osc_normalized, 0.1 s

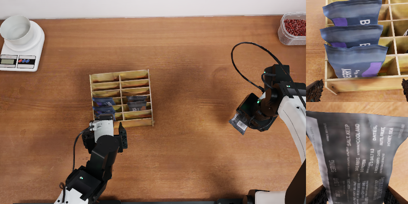R 280 -252 90, 13 16 -98, -64 -74 -20, 50. L 257 192 97, 86 5 -51, 4 -100 -3, 78. Camera 15 35 901, 37 1 -93, -1 -100 -2

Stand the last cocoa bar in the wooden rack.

[-0.013, 0.045, 0.020, 0.029, -0.058, 0.095, 0.09, -0.054, -0.022, 0.038, -0.014, -0.014, -0.048, -1.00]
